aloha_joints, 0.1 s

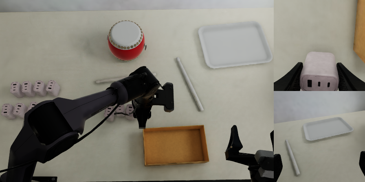R joints -10 0 0 3 21 3, 177 -310 209, 96 -4 -26, -6 -100 -6, 100. L joints -52 124 -92 2 63 38, 277 -11 64, 0 1 -100, -100 -3 0, 44. Camera 17 -13 858, 38 3 -93, 5 -100 -1
[-0.904, 2.158, -1.612, 0.037, 1.104, 0.667, 0.44, -0.173, -0.006, -0.005, 0.055, 0.358, 0.047, 1.00]

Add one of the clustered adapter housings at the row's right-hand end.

[-0.896, 2.179, -1.561, 0.037, 1.013, 0.665, 0.33, -0.173, -0.006, -0.005, 0.055, 0.358, 0.047, 1.00]
